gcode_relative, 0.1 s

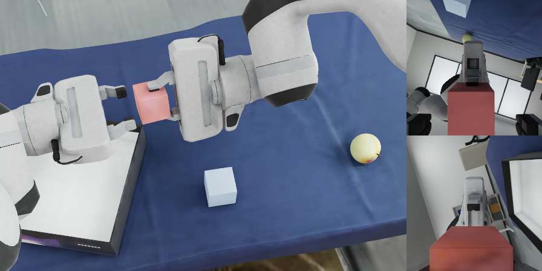R 570 53 224, 0 100 1, -30 1 -95, 42. L 572 110 223, 0 -100 1, 96 0 -30, 78. Camera 57 123 939, 50 -15 -85, -29 -96 0

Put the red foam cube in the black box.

T1 G91 G1 X0.0 Y0.0 Z0.0 A0.0 B0.0 C0.0 S38.6
T2 G91 G1 X-1.0 Y-2.0 Z0.4 A0.4 B0.1 C0.1 S78.0
